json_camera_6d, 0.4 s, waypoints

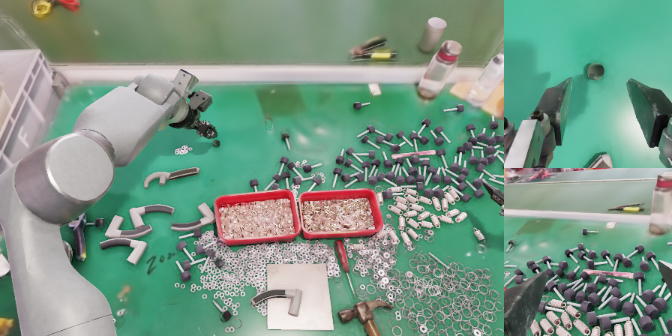R 544 21 805, -35 -60 72, 93 -31 20, 88. L -121 -102 1037, 28 13 95, 82 48 -31, 46. Camera 904, 0 -55 -84
{"right": {"position": [0.544, 0.021, 0.805], "rotation": [-0.102, -0.741, -0.664, 0.932, -0.305, 0.198], "gripper": 0.088}, "left": {"position": [-0.121, -0.102, 1.037], "rotation": [0.496, -0.868, -0.022, 0.823, 0.478, -0.306], "gripper": 0.046}}

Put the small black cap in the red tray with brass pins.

{"right": {"position": [0.544, 0.021, 0.805], "rotation": [-0.102, -0.741, -0.664, 0.932, -0.305, 0.198], "gripper": 0.088}, "left": {"position": [-0.111, -0.080, 1.102], "rotation": [0.497, -0.868, -0.020, 0.823, 0.478, -0.308], "gripper": 0.047}}
